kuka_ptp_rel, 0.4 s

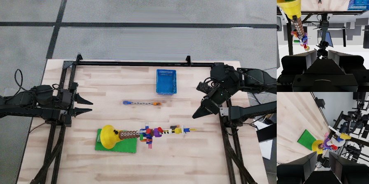R joints -7 58 68 -55 -34 51, -61 -194 318, -48 67 -57, -48 35 81, 24. L joints 1 14 26 -26 1 1, -5 237 250, -1 -97 -23, 100 -1 0, 23. Camera -296 25 1045, 42 0 -91, 1 -100 0

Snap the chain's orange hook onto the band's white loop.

R: PTP_REL {A1 2.53, A2 -6.51, A3 -7.01, A4 4.96, A5 9.52, A6 -8.56}
R: GRIP(24.3)
L: GRIP(24.1)
